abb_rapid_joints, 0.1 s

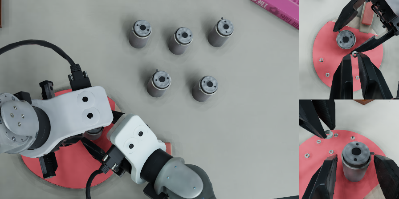R joints -9 -29 13 -30 20 40 25, 278 -41 49, 60 69 -40, 76 -65 0, 45. L joints -86 41 -57 -11 -76 73 -11, 263 -17 96, 11 -48 -87, -97 -23 1, 7. Camera 147 -3 733, 24 -17 -96, -6 -98 16
T_ROB_R: MoveAbsJ [-8.9,-29.4,13.3,-30.1,20.0,39.9,24.9], vmax, fine, tool0;
T_ROB_R: g_MoveTo 44.6;
T_ROB_L: MoveAbsJ [-85.6,41.5,-57.2,-11.3,-75.7,72.6,-10.6], vmax, fine, tool0;
T_ROB_L: g_MoveTo 7.0;

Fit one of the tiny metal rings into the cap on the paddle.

T_ROB_R: MoveAbsJ [-8.6,-29.4,13.3,-30.2,20.1,40.6,24.9], vmax, fine, tool0;
T_ROB_L: MoveAbsJ [-85.8,41.5,-56.6,-11.4,-76.6,73.2,-9.5], vmax, fine, tool0;
T_ROB_L: g_MoveTo 2.7;
